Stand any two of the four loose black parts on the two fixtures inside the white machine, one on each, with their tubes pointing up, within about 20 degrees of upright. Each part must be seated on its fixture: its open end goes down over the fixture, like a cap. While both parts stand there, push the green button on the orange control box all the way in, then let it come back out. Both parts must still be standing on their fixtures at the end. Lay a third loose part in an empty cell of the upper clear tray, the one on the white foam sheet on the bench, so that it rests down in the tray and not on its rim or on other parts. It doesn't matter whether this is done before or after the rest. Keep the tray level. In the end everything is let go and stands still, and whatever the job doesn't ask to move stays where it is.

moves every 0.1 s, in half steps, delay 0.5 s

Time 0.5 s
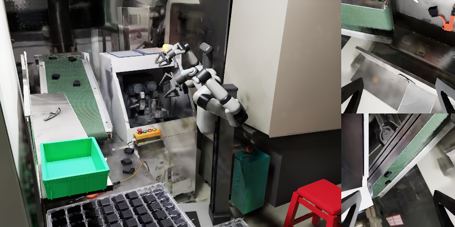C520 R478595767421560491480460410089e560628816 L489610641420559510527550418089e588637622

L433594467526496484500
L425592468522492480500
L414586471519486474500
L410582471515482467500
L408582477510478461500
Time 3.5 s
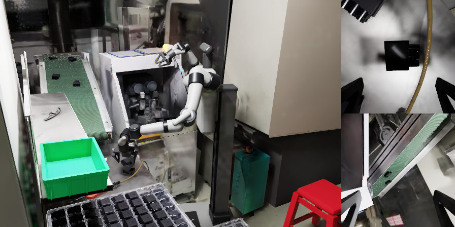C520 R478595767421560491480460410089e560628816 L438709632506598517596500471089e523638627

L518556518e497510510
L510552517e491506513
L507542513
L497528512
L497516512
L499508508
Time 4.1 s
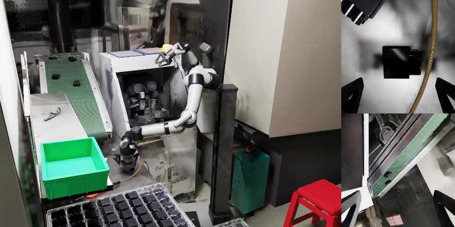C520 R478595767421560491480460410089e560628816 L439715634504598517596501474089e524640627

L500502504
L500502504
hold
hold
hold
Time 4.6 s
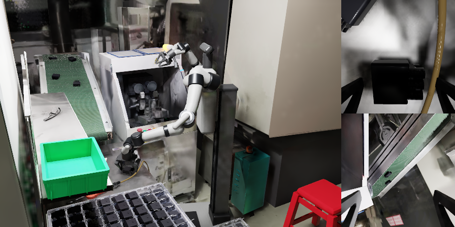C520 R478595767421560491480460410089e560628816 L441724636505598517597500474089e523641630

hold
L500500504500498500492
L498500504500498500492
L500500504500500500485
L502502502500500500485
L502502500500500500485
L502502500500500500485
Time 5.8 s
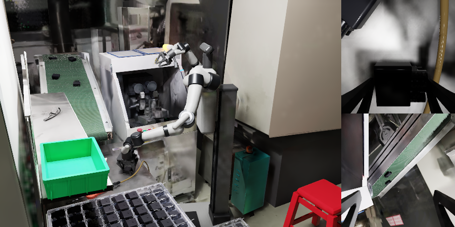C520 R478595767421560491480460410089e560628816 L440724637505598517596500474060e522642631

L502502498500500498492
hold
hold
hold
hold
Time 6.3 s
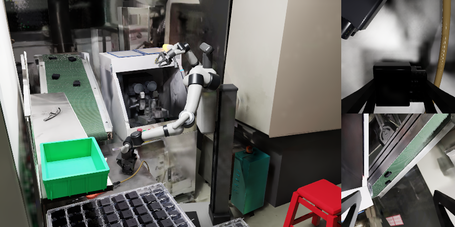C520 R478595767421560491480460410089e560628816 L440723637504598517596501474053e522642631

R487500493504494502493 L500484500
R473502487508490505493 L500468500
R448504475513478509500 L500436504
R433502463519470516500 L502418502502498498490
R420508452524462520500 L497404530519486492490
R415508445528456525500 L490400555534474485490
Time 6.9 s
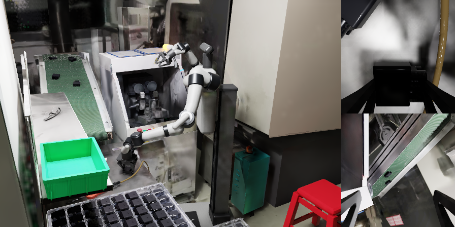C520 R477595767421560491480460410088e559627816 L440724637505598517596500474053e523641630

R417516441532454525500 L480396576544470482490e482470494
R426518440532454525500 L476396584548470483490e478466498
R436524439532454525500 L475396586548470481490
R442530440531454527500 L479400586548468481490
R450536437531454527500 L479400594550468481490
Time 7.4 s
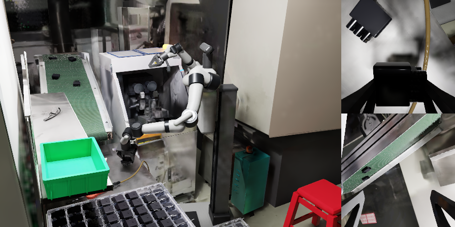C520 R462598759417552480506473404082e552621818 L440707641508596526598498480053e526638625

R456542437530456525500 L480400595550470481490e488486503
R464550438530456525500 L481404591550470481490e488486503
R468552439529456527500 L475400588546468482490
R472556441531456527500 L476398584548466483490
R474556443529456527500 L479398592550468483490
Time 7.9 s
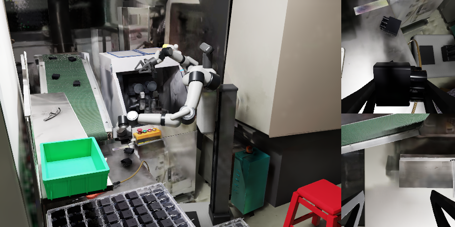C520 R443602746418540459546505411082e541610820 L435683661509576564599484506053e522634625

R480558442529456527500e450484479 L483414589550470481490
R484562442529458527500 L483418585548470481490
R491564445527458527500 L487426573542474484490
R495562447526460525500 L491436565535480487490
R496554457522468520500e452460473 L493456546525486490490
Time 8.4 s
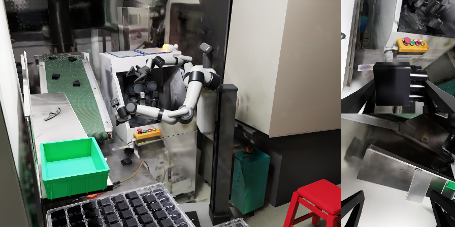C520 R434613731428533439569541440082e531602818 L429657683495542591590462522053e520635629

R498548462520472518500e457454472 L495466534519492494490
R499520470514480518500 L498480516510496497490
R501504474509484515500 L499490506
R495506491503494506500e487478489
R496504498e493480493
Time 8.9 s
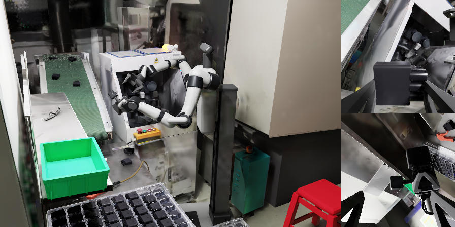C520 R431626718445533423570568478082e520598813 L425640700477511597577442525053e518648641

hold
R505492494
R502496496
R502498496
R502498496
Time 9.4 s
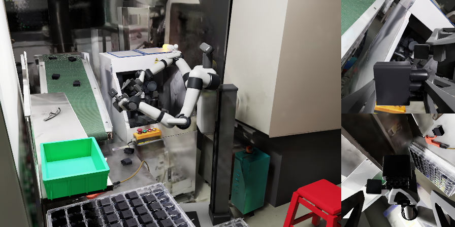C520 R430633714451535420566575493082e513592808 L424637703475506597576439524053e517651646

hold
hold
hold
hold
R491504487
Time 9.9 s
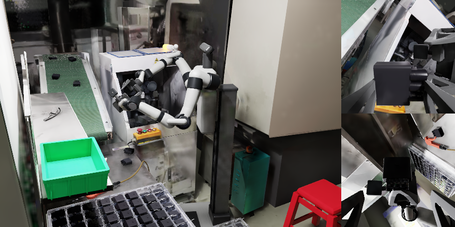C520 R430632714451535420565575494082e513591808 L424637703474506596575439524053e517651646

R484510476
R476518463
R468526459500502500500e453458445
R472526457e456454441
R476520463
R477508472
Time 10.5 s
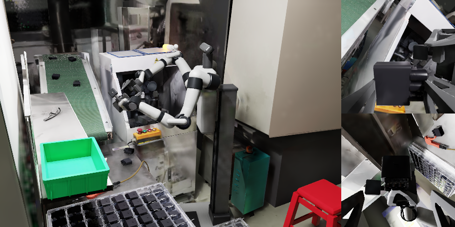C520 R431632712452535420565576494082e512590807 L424637703474506596575439524053e517651646

R478512478
R489514487e486494479
R494508497e493492489
R495502506
R495500506
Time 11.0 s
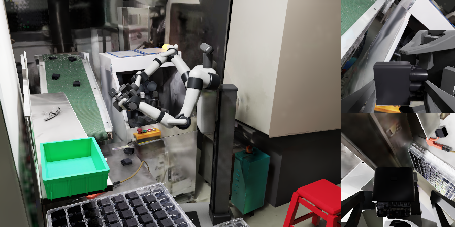C520 R424637702452535420564577495082e503583796 L424637703474506597575439524053e517651646

R493502507
R493500507
R498500504
hold
hold
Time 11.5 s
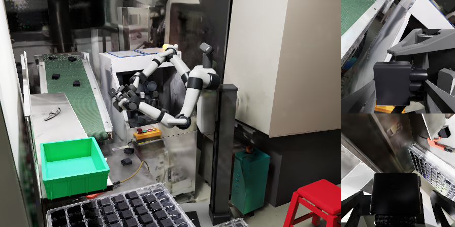C520 R423638698452535419564577495082e500582792 L424637703474506597575439524053e517651646

R498502502500500500492
R498502500500500500492
R498500500500500500485
R498500500500500500485
R500500500500500500485
R500500500500500500485
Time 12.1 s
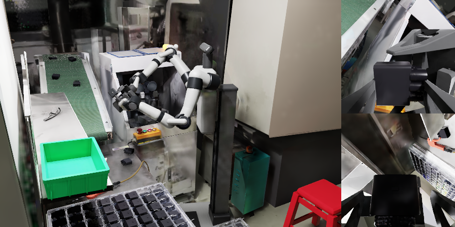C520 R423638699452535420564576494081e500582792 L424637703474506597575439524053e517651646

R500500500500500500485
R500502500500500500485
R500500500500500500492
R500500498500500500492 L500500500500500500535
R500500500500500500492 L500500500500500500535
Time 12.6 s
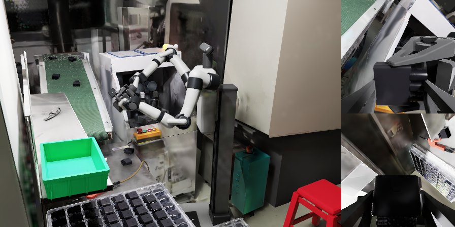C520 R422638699452535420564576494053e500582792 L424637703474506597575439524053e517651646

L500500500500500500526
L500500500500500500507
hold
hold
hold
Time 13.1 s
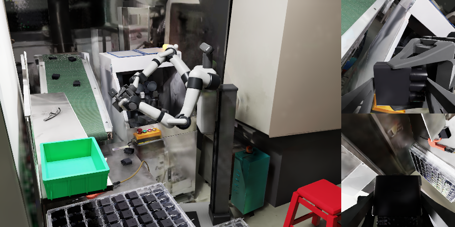C520 R422638699452534420564576494050e500582792 L424637703474506597575439524071e517651646

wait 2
R503498514 L505498486
R507496531 L509498473
R508498565498506496490 L517504447496504502500
R514498584499512492490 L527514430492510503500
R502506601494530481490e553500558 L527540454477522512500
R493514606491544473490e553502554 L521564486464532519500
R491516606487552471490 L521576510456540520500
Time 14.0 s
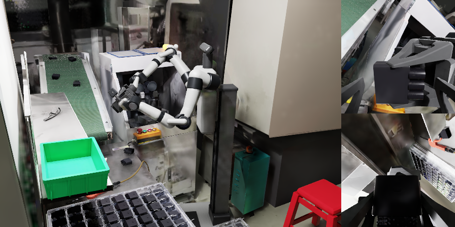C520 R422638701451534420564576493050e501582793 L424636702474505596575439524087e518650645

R494512604487552473490 L518572506456538522500
R495512606485552472490 L512570501454536521500
R496510604485554472490 L514572503456536522500
R498510602484554474490 L512574505456536522500
R498508600484554476490e553564537 L510574503454536521500
